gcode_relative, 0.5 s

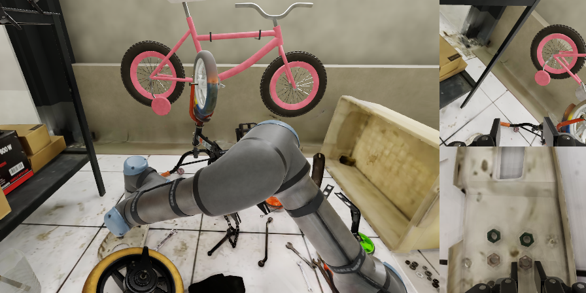R 583 204 25, 17 16 -97, -19 -96 -20, 21. L 444 283 736, 84 4 -55, 38 -76 52, 48. Camera -127 -11 705, 88 -15 -45, -17 -99 0

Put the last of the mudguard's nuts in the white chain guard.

T1 G91 G1 X-2.3 Y-2.1 Z47.1 A0.0 B0.0 C0.0 S23.1
